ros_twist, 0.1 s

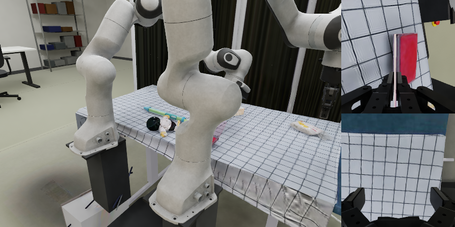R 371 -524 235, 0 0 -100, -100 -9 0, 85. L 356 -132 104, -56 8 -82, -80 19 56, 4. Camera -482 -571 520, 70 60 -39, 65 -76 0

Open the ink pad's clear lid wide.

right_twist: {linear: {x: 0.000, y: 0.000, z: 0.000}, angular: {x: 0.00, y: 0.00, z: 0.00}}
right_gripper: {position: 0.085}
left_twist: {linear: {x: 0.006, y: -0.003, z: -0.028}, angular: {x: -0.04, y: 0.04, z: -0.01}}
left_gripper: {position: 0.000}
